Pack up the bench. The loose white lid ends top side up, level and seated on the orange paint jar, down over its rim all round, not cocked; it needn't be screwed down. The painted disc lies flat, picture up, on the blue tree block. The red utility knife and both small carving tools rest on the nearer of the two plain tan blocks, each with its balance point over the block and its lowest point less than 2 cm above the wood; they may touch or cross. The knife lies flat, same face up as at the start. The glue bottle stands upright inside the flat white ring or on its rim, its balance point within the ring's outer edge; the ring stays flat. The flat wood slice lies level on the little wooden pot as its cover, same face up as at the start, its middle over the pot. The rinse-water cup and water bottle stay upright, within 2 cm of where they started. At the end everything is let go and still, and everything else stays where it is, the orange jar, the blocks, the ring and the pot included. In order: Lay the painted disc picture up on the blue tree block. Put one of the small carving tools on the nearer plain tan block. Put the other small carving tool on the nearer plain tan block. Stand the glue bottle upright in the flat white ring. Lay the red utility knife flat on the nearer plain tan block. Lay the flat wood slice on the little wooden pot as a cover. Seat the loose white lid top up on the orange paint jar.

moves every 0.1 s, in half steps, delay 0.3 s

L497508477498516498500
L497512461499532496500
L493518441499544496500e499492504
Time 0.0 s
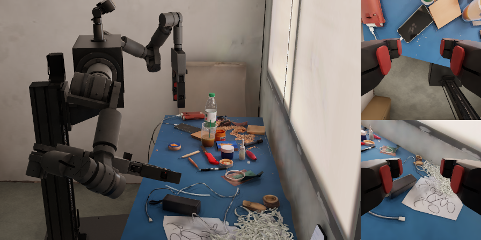C520 R490679588593532517528466410106e433640519 L500679804501600499514499401106e463616836

L491524428497552496500e501488506
L489526426497556496500
L493524427499556494500
L494526423497556494500e508476501
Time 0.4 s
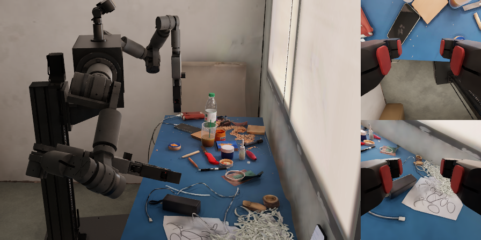C520 R490679588593532517528466410106e433640519 L498683792503600497486497401106e464616835

L495524427497556494500e496416532
L495522429497556494500e494390528
L499520427497554492500e506424501
L501524428497554492500
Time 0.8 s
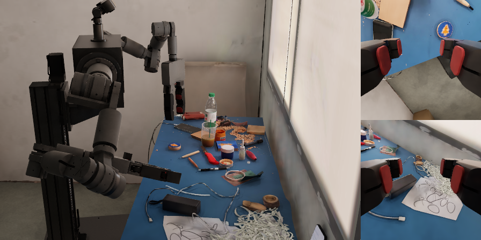C520 R490679588593532517528466410106e433640519 L495689775503600492446495416106e466613835

L499528425497556494500
L499542431497552494500
L498556435497548494500
L501564460499532494500
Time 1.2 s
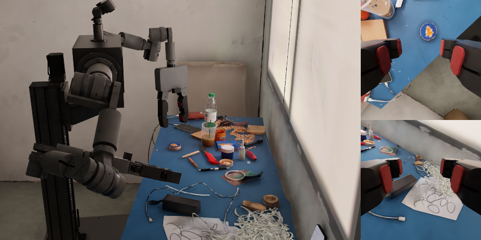C520 R490679588593532517528466410106e433640519 L493694759504599488416497446106e468602835

L503564478499516496500
L507536495501506496500
L507510505
L507500507
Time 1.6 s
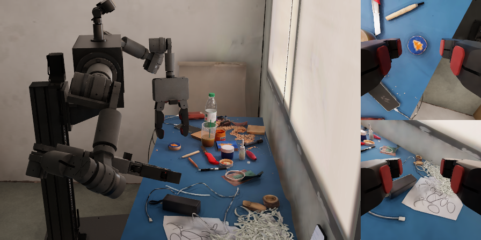C520 R490679588593532517528466410106e433640519 L491705746502599484403498475106e472616826

L507498505
L507500505
L507500507
L505500505
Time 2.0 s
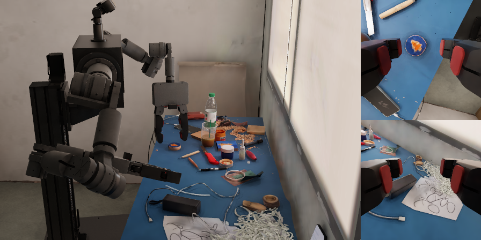C520 R490679588593532517528466410106e433640519 L490709746502599485403498477106e471621825

hold
hold
hold
hold
L511512505500480500488
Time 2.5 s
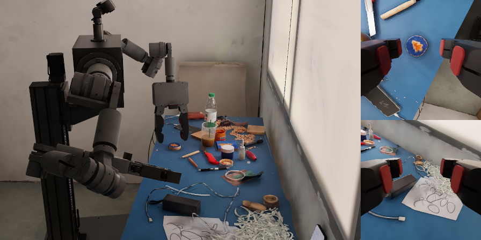C520 R490679588593532517528466410106e433640519 L491709746502599485403499477106e471621825

L521522511498458500488
L515526508498472498500
L504528502500494498500
L498526500
L498522500
L500518500
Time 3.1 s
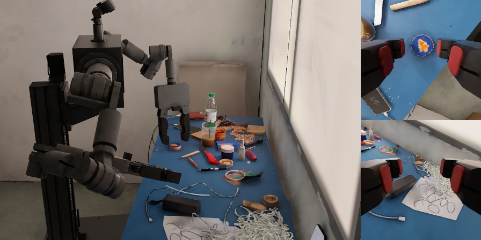C520 R490679588593532517528466410106e433640519 L495713748506599485409499459094e469625826

L500514500
L500512500500500500479
L500510500500500500480
L500506500500500500460
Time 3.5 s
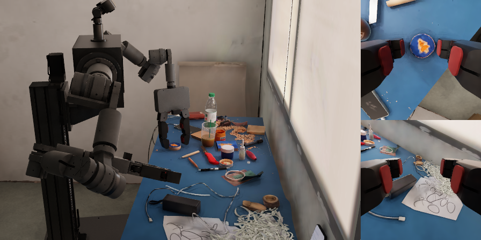C520 R490679588593532517528466410106e433640519 L495717748506599485409499459094e468629825

L500506500500500500460e493522491
L498506500500500500460e493526491
L498504500500500500462
L500502500500500500471
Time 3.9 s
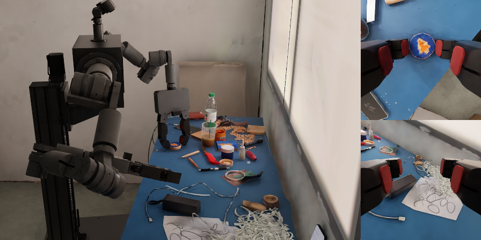C520 R490679588593532517528466410106e433640519 L495719748506599485409499459055e467631825

L500502500500500500471e497514494
L500470500500500500471e515464506
L500438500
L502424500
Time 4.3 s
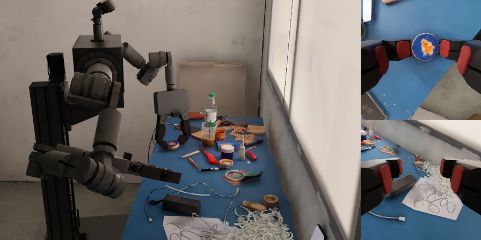C520 R490679588593532517528466410106e433640519 L495720748506599485409499459038e467632824

L500424500
L500456500
L500490500
hold
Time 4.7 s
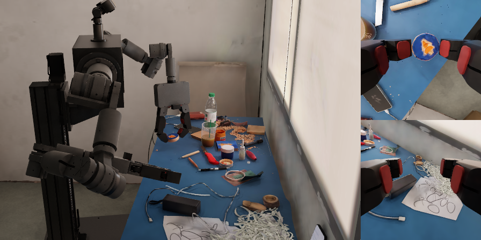C520 R490679588593532517528466410106e433640519 L494708748505599486409499460038e471621826

hold
hold
hold
L502470498498490498490
